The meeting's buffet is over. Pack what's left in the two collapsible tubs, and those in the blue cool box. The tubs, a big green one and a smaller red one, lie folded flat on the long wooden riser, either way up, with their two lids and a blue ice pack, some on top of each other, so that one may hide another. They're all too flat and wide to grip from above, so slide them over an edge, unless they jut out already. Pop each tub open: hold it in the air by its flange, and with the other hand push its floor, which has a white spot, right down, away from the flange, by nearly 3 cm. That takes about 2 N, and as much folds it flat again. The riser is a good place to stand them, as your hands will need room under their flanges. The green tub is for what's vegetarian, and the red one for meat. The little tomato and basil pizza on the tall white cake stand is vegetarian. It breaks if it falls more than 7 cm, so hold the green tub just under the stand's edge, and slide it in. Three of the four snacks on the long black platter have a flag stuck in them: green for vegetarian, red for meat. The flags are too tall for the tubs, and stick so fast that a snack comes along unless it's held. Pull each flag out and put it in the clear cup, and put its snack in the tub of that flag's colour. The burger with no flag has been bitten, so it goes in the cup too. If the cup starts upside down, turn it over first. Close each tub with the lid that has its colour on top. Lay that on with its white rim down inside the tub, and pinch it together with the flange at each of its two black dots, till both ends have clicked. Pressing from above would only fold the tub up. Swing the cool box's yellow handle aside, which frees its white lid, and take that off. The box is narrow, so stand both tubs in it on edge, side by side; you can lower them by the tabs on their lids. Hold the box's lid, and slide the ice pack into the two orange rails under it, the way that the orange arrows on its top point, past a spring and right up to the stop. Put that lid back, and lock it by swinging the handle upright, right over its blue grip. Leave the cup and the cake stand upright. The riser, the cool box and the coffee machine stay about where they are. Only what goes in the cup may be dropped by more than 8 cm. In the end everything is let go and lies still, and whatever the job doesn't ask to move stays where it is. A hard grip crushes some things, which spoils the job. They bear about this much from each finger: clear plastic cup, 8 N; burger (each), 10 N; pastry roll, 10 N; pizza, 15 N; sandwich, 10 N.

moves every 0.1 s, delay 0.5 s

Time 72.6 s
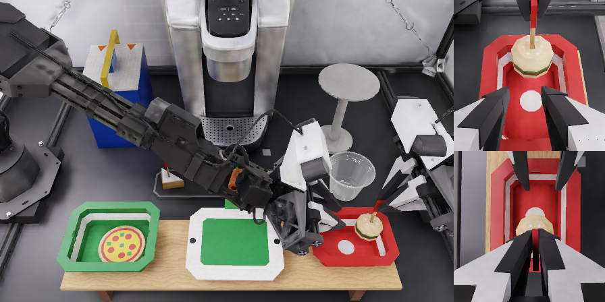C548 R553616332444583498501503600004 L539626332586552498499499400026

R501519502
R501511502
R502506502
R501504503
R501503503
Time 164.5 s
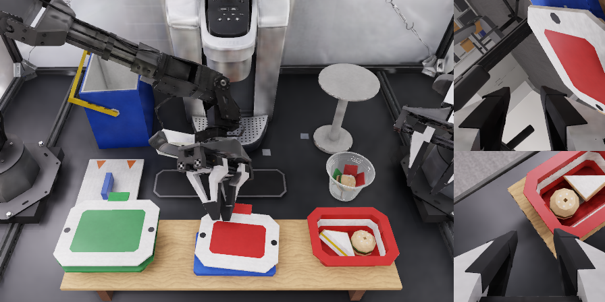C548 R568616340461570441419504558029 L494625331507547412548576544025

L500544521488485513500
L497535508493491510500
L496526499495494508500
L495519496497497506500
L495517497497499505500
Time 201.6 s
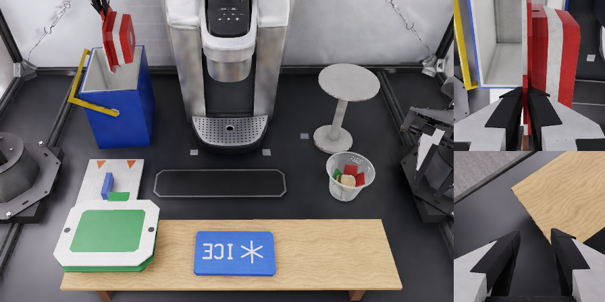C548 R569615339460572443419502559025 L434593428501600499600499510003

hold
hold
L500504499501501499498
L498508498501501497498
L498513498501501497498
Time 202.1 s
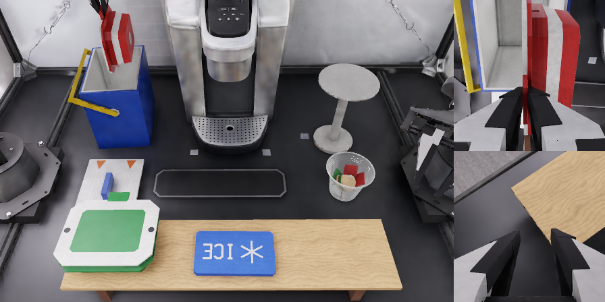C548 R569615339460572443419502559025 L434593429501600500600499509003

L498515498501501497498
L500518498
L501519499
L501523500
L501527499
L501533500
L501536499
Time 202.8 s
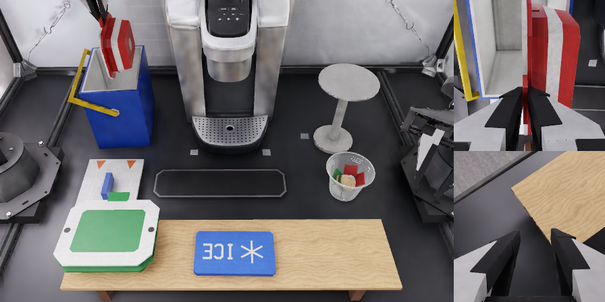C548 R569615339460572443419502559025 L433597428503600502600496508003

L502537500
L501538500
L501540500
L501541499
L501541500
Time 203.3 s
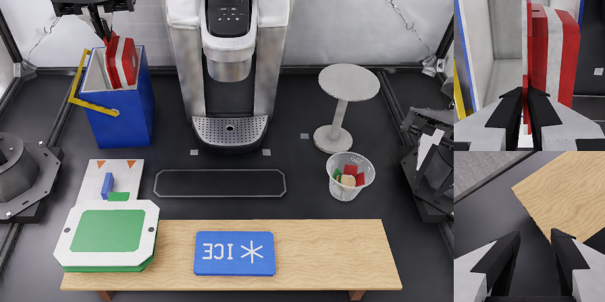C548 R569615339460572443419502559025 L433609428504600502600496508003

L501540500
L501533500
L501526500
L500520499
L501516499
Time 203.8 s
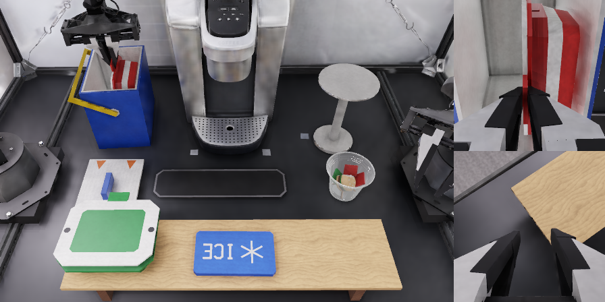C548 R569615339460572443419502559025 L433623428505600503600495508003

L500511499
L500506499
L500504499
L500504499
L500504499
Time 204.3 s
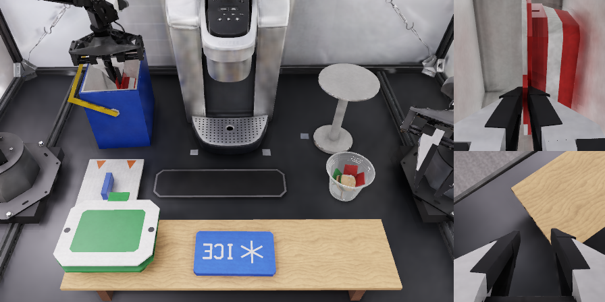C548 R569615339460572443419502559025 L433636428505600503600495508003

L500504499
L500503499
hold
hold
hold
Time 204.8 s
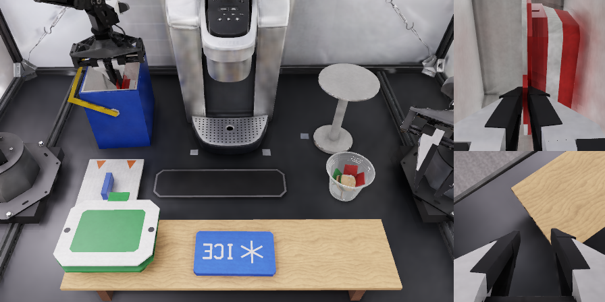C548 R569615339460572443419502559025 L433637428505600503600495508003

hold
L500500500500500500524
L500500500500500500524
L500500500500500500517
hold
hold
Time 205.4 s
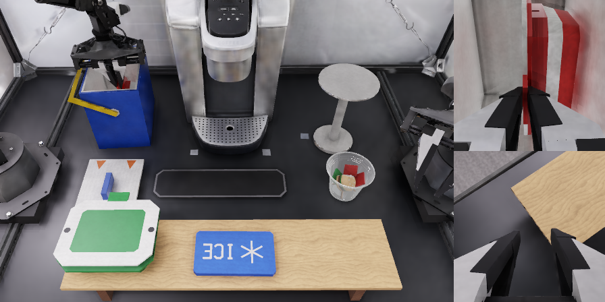C548 R569615339460572443419502559025 L433638428504600502600495508003

hold
hold
L500493500
L500486500
L501471500
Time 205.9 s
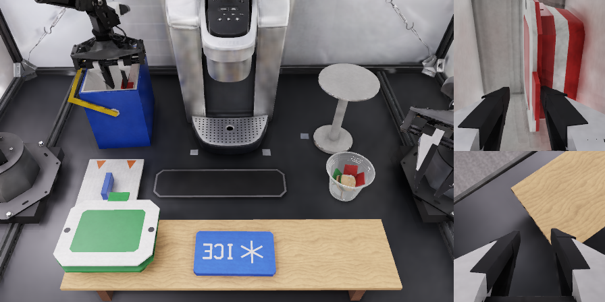C548 R569615339460572443419502559025 L433638428504600502600495508025

L503457503
L502451499503503500500
L501453494503506502500
L499464481503515509500
L496475470503523514500
L493479465505529518500
L490478466508530520500
L488479464511534523500
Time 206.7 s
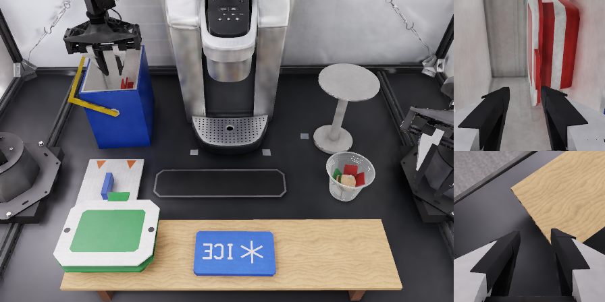C548 R569615339460572443419502559025 L432627427502600501600498507025

L487481460513539525500
L490487455516542524500
L493491454518543522500
L497497456518542517500
L500501458517539513500
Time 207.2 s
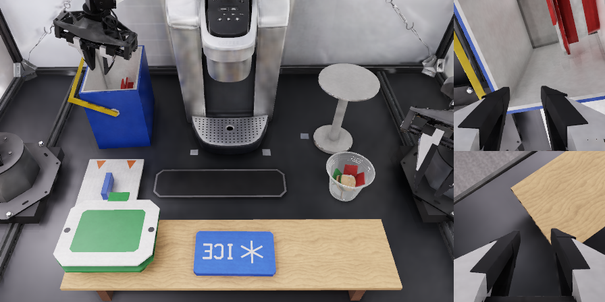C548 R569615339460572443419502559025 L429618416482598507595519476025

L501504460518539508500
L500505460520540505500
L499504461521542502500
L498503462520542499500
L497501464519541496500
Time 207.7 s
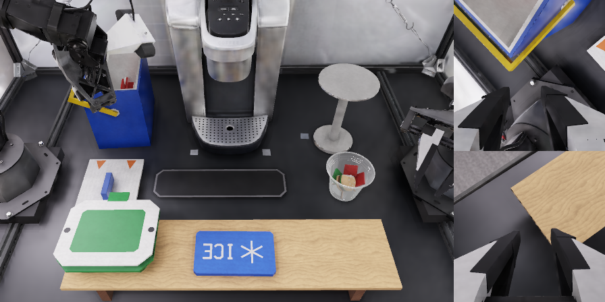C548 R569615339460572443419502559025 L426613397467583545552556435025

L497500464518541494500
L495498464517541492500
L494497464516541490500
L492496465514540488500
L491496464512540487500
